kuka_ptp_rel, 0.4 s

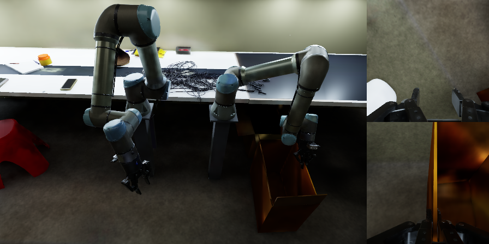R joints -21 -26 115 -190 -118 -111, -185 -759 370, -50 2 -87, 4 100 -1, 6. L joints 263 -68 122 -151 -75 -64, -537 124 622, -14 -25 -96, 85 -53 1, 52. Camera -1049 -74 1419, 77 4 -64, 5 -100 0

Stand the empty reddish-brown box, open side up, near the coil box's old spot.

R: PTP_REL {A1 -0.02, A2 0.20, A3 -0.16, A4 -0.04, A5 0.00, A6 -0.02}
R: GRIP(0.3)
L: GRIP(52.8)
